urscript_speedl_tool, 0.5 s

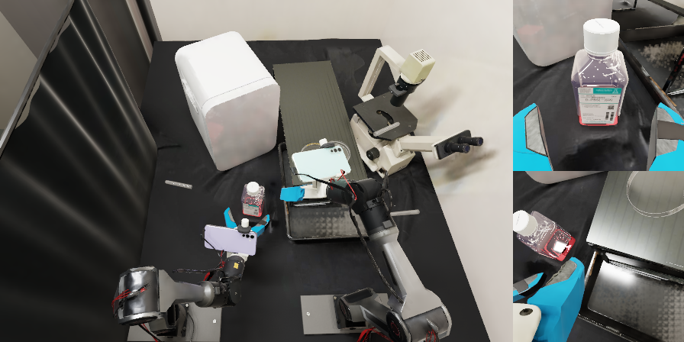R 107 810 407, -35 82 46, 93 25 27, 61. L -36 952 395, 19 40 90, 98 -1 -20, 124. Camera 1052, -1 86 51, 100 1 0

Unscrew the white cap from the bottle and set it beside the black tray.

speedl(in_tool([-0.008, -0.010, 0.000, 0.02, -0.05, 0.01]), a=5) # right
rq_move(146) # right
speedl(in_tool([-0.004, 0.006, 0.009, 0.03, -0.03, 0.01]), a=5) # left
rq_move(33) # left
